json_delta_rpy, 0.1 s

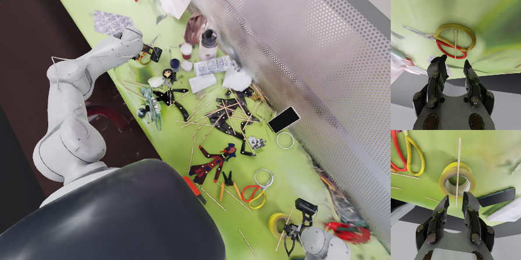R 410 -356 108, -1 0 -100, 50 -87 -1, 31. L 337 733 67, 13 42 -90, -80 -49 -35, 37. Camera 199 7 1028, 14 21 -97, 82 -57 0

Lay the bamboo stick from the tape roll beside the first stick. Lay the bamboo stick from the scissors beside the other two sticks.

{"right": {"position": {"x": 1.2, "y": 0.6, "z": -0.9}, "rotation": {"roll": 0.0, "pitch": -0.3, "yaw": -0.3}, "grip": 0.27}, "left": {"position": {"x": -0.1, "y": 2.2, "z": -1.4}, "rotation": {"roll": 0.4, "pitch": 0.5, "yaw": -0.2}, "grip": 0.29}}
